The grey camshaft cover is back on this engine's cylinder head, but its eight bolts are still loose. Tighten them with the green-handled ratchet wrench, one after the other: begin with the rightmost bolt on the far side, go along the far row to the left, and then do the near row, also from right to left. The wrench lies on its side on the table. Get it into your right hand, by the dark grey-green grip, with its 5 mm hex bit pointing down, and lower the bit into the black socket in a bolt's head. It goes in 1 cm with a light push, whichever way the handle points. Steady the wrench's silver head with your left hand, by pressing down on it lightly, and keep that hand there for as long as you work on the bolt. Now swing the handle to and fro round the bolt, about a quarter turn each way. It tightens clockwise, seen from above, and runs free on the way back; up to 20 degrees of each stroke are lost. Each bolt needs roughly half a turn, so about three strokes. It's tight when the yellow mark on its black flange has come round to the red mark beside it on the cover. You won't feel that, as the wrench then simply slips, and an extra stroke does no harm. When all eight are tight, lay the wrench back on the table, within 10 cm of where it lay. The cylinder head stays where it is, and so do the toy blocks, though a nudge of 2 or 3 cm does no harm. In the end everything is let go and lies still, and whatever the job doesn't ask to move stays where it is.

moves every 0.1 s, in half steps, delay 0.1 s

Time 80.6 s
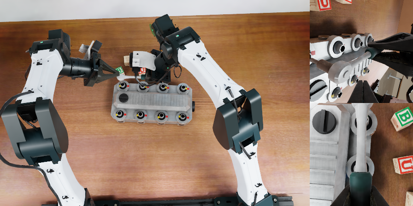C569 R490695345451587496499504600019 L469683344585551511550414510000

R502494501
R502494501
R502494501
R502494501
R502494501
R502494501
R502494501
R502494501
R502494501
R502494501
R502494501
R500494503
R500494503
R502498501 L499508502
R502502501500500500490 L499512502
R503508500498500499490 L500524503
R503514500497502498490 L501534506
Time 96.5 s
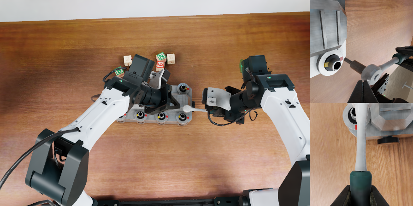C569 R544694314456589504512502599019 L517690319576565499565424503000

R489494491505492509490 L527442475500512477500
R491492495505494507490 L522446479502510478500
R494492498503496505490 L515456484501508483500
L511472486497508488500
L507488491496506492500
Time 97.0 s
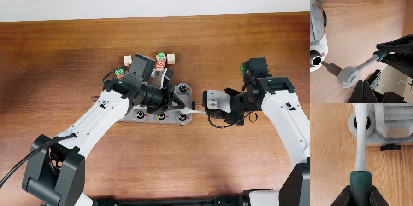C569 R543693313451587504509500600019 L520683316581559497559419500000

L504496495
hold
hold
L500504503
L499504504
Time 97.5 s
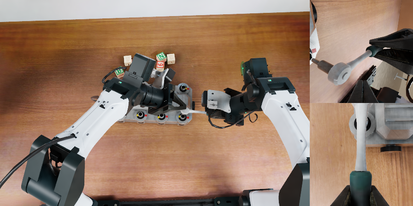C569 R543693313451587504509500600019 L521682315582556495556417500000

R502504501498502499490 L500504503
R502506501496502499490 L500506503
R504512501491502498490 L505522504
R506518502486502499490 L509538502
R506520502484500498490 L509546502
R503518505487500497490 L505556494493498505500
R501508511494500498490 L501546493492498507500
R500500513 L499534494492498507500
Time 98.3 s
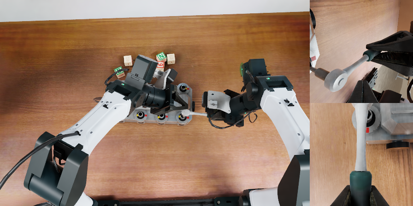C569 R544696312451587500510506599019 L522685316583555496555417497000

R500500513 L498528496493498505500
R500500513 L497528498493496505500
R500500513 L497526498495496506500
R501502508 L497526498495498506500
R502502504 L497524498496498505500
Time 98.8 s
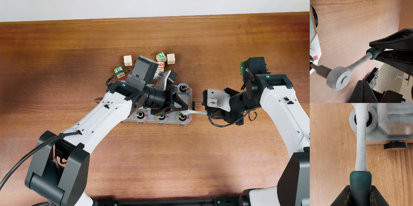C569 R544696314451587499510506599019 L523686316583556496556417498000

L497518498
L498508499
hold
hold
hold
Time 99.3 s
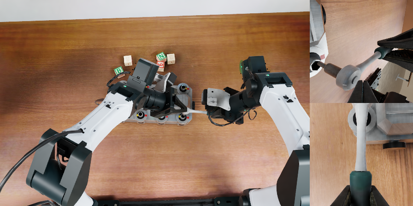C569 R544696314452587499510506599019 L522689316582558496558418500000

hold
R498500499
R500500497
R498500496497500500490
R498500496
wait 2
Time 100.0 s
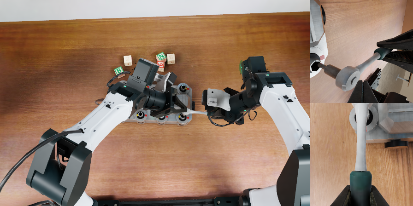C569 R544696314452588498510508599019 L522689316582557496558418500000

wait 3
R498502499497498500490 L500500500
R497506498 L500502500
R497512498496498499490 L500508500
R497514498494500501490 L498514499
R498516496 L500520497
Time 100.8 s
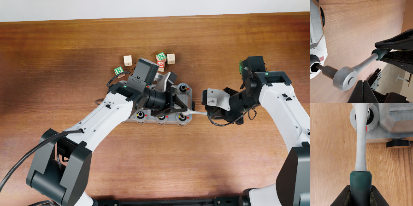C569 R544697313452587496510510599019 L522689316582557496557418499000

R498514496496500499490 L498522496
R499510494 L498516496
R499510494 L498510499
R501508496 L498506499
R501510496 L498504499
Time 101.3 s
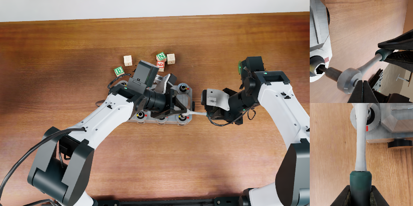C569 R544698313451587495510511599019 L522691316582557496557418500000

R501508496
R501508496
R501506496
R501506496
R501506496
R501506496
R501506496
R501506496
R501504496
R501504496
R501504496
R501504496
R501504496
R501504496
R501504496
R502502497
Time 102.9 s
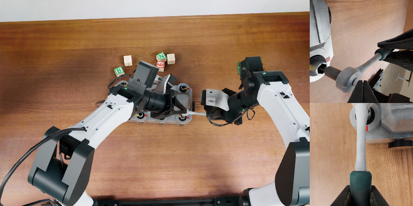C569 R543699313451587495510512599019 L522692315582557496558418500000

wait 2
L500502500
L500506500
L500514500
L500518500
R501500496500506500490 L500516500
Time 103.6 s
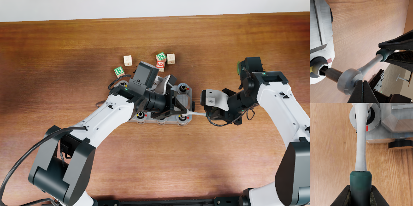C569 R543699313451587495510512599019 L522693316582557496557418499000

R500500490502512501490 L498518499
R496500469502538504490 L497516498
R492496453503564505490 L497514498
R480490438499590507490 L496514499
R466484433495606509490 L496514502
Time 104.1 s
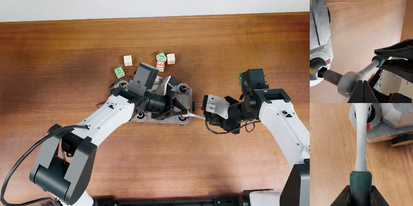C569 R542701307451587512533506594019 L523693315583555495555417499000

R452482434493614509490 L495514503
R441480439492620514490 L495514503499498504500
R431484448491622518490 L495514503499498504500
R425488453491624521490 L496512502
R422490469491620521490 L497512500
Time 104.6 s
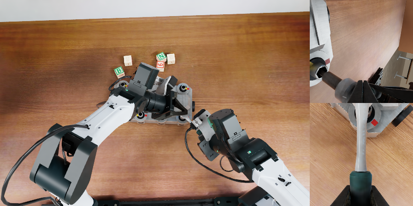C569 R533700296476588542584497554019 L523694315583555494555416499000

R424492483490618523490 L496510502
R438484497493594525490 L496510502
R458486505496570525490 L496510502
R479486507498538522490 L497510500
R492484507501516518490 L497508500
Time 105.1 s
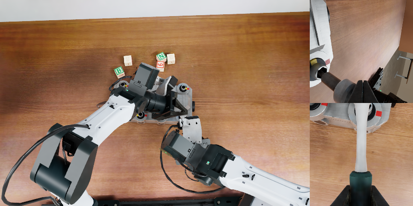C569 R523701292494588547599501510019 L523694315583555494555417498000

R517482508503480515490 L496508499
R542482508506450515490 L494508501
R561480520506424512490 L494508501
R571480530508406506490 L494510501499496504500
R571482543509396502490 L494510501499496504500
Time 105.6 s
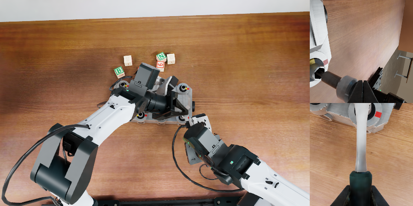C569 R530701294471588538591513539019 L524693315584554494554416498000

R568486553513388500490 L493510499498496506500
R556486567515384497490 L493510499498496506500
R549486577519382495490 L494510501498496506500
R535488578522384495490 L494508498496498505500
R524488580525388497490 L494510498496498505500
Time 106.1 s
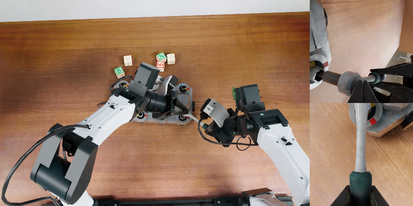C569 R542701306452588503541519589019 L524693315584555495555416497000

R510486564526414500490 L496508499
R501486547524438501490 L494510501
R499486524520470503490 L494508501
R497486510515492504490 L494508501
R492488484511528506490 L496508502
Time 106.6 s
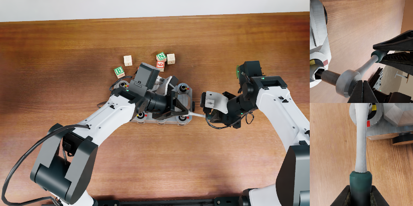C569 R544701312453588496515513598019 L524693315584555494554416498000

R490488461509556507490 L496510502
R476484443503586510490 L495508503501496506500
R467478438497602510490 L493508505501496506500
R451476439496612512490 L493510505501496506500
R442474441495618516490 L495508506501496506500
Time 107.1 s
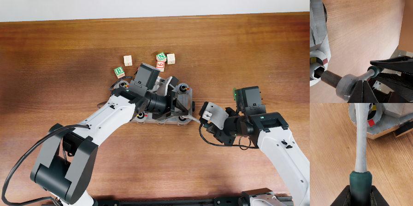C569 R540701302460588525556502583019 L524693314584554493554416498000

R431478448494620518490 L495508506501496506500
R422480457494622521490 L495508506
R421482474493620522490 L495506506
R421484487494618523490 L496506505
R439480500496594525490 L496506505
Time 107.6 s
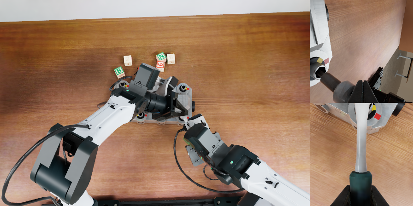C569 R527701293489588545595496530019 L523694314583555494555417498000

R458484508497570526490 L496506505
R475484509497546523490 L496506505
R483484509498530519490 L495506506
R490484510500520516490 L495506506
R493484509500516513490 L495506506
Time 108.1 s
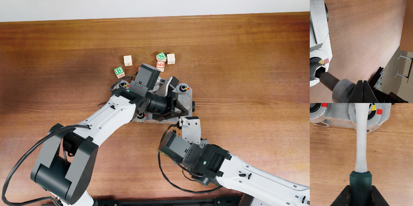C569 R522701292495588546600502508019 L524694314583555494555417498000

R493484509500514513490 L495506506
R493484509501514511490 L493506505
R494486508501512511490 L493506505
R495486509501510508490 L492506507
R498486509503506505490 L492506507
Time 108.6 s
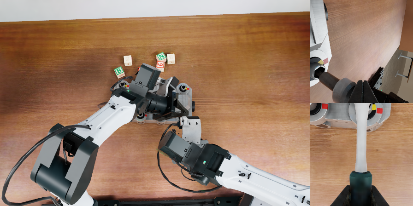C569 R521701292494589546600505504019 L524694314583555493555417498000

R498488509503504505490 L492506507
R498488509505504504490 L494504508
R498488509503504502490 L492504507
R504488508505498504490 L494504508
R508488506505490504490 L494504508
R529486508508462503490 L494504508
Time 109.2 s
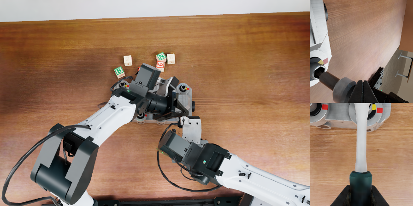C569 R521701292493589545600507503019 L524694314583555494555417498000

R551488507510436503490 L492506507
R569488519513410500490 L492506507
R577488528514394496490 L492506507
R576492542516384492490 L491508505499496504500
R573496553520378490490 L491508505499496504500
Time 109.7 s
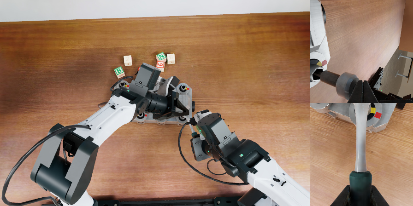C569 R534700296461588529584520551019 L524693315583555494555416497000

R563498565524374489490 L492508504498496503500
R556498577526368490490 L492508504
R542496582527370491490 L492508504
R531498583529372492490 L492508501
R515496568531398496490 L493508502
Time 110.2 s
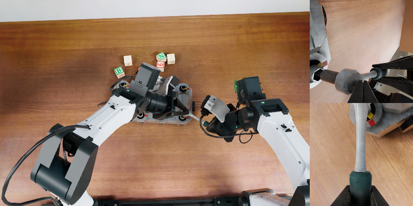C569 R542700307452588499540523589019 L524693315583555495555417497000

R506496548531426499490 L494508501
R500496523526458500490 L494508501
R497498510520480500490 L494508501
R492498484516516502490 L493508502
R488498460515546504490 L493508502
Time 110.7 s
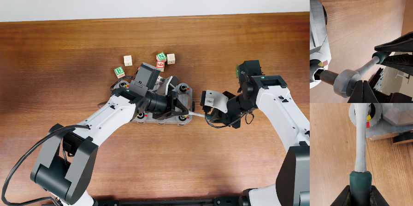C569 R543700311453588498521514597019 L524693315583555494555416497000

R477494441509576505490 L493508502
R467490436502594507490 L495508503
R454488436499604507490 L495508503
R443486440498610509490 L493508505
R433488450497614510490 L493508505
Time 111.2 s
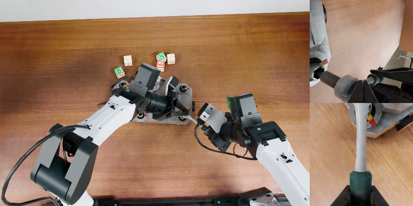C569 R537700299464588530570504572019 L524693314583555494555416498000

R427492457496616512490 L493508505
R428496471496612515490 L495506503
R430498486496606515490 L495506503
R447496496494582513490 L495506503
R465498503499558512490 L493506505
